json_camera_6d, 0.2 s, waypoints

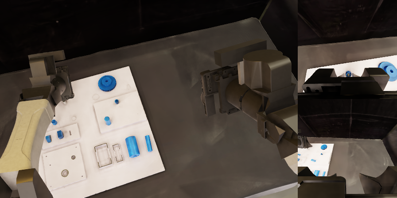R 168 -9 606, -24 -35 90, 95 -29 14, 74. L -278 -22 834, -13 -26 96, 98 -16 9, 26. Camera 766, 0 -43 -90
{"right": {"position": [0.168, -0.009, 0.606], "rotation": [-0.216, -0.888, -0.407, 0.945, -0.294, 0.141], "gripper": 0.074}, "left": {"position": [-0.278, -0.022, 0.834], "rotation": [-0.130, -0.952, -0.277, 0.983, -0.160, 0.087], "gripper": 0.026}}

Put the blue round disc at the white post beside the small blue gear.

{"right": {"position": [0.167, -0.009, 0.606], "rotation": [-0.215, -0.888, -0.406, 0.945, -0.294, 0.141], "gripper": 0.074}, "left": {"position": [-0.278, -0.022, 0.830], "rotation": [-0.132, -0.951, -0.280, 0.983, -0.161, 0.084], "gripper": 0.026}}
